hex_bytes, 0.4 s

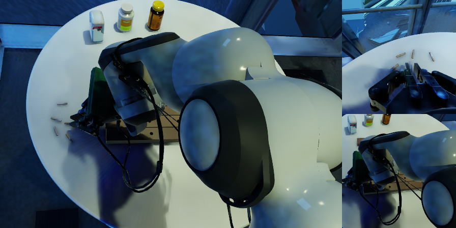R -96 820 419, -72 69 -2, -3 1 100, 18. Camera 850, 19 85 49, 98 -21 0

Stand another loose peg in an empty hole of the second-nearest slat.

7D580082F800800800CBF
